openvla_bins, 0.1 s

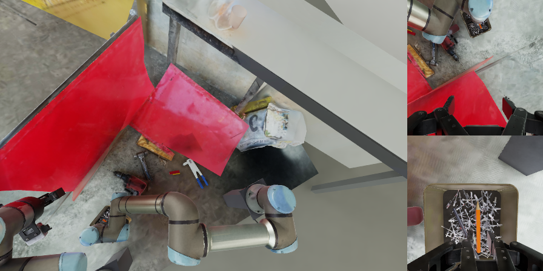R -565 538 1104, -22 31 92, -54 75 -38, 26. L -544 220 649, -33 5 94, -83 46 -32, 77. Camera 1422, 21 -31 -93

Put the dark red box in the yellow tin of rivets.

134 123 118 129 123 122 129 128 128 128 128 128 128 226
